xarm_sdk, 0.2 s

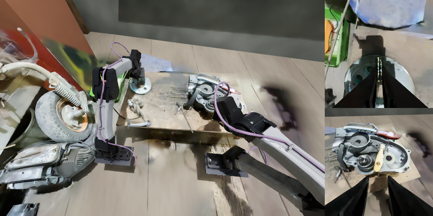R 220 -264 178, 69 -19 -70, -26 -97 1, 38. L 558 256 40, 40 6 -91, 16 -99 0, 10. Camera -81 -17 720, 48 9 -87, 9 -99 -5
right.set_servo_cartesian([219.6, -263.5, 177.7, 179.2, -45.7, -14.6])
right.set_gripper_position(365)
left.set_servo_cartesian([558.4, 255.7, 40.3, 179.9, -24.1, 9.0])
left.set_gripper_position(91)

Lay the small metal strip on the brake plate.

right.set_servo_cartesian([219.6, -263.5, 177.7, 179.3, -45.8, -14.6])
right.set_gripper_position(363)
left.set_servo_cartesian([558.2, 255.9, 33.4, 180.4, -24.5, 9.3])
left.set_gripper_position(0)
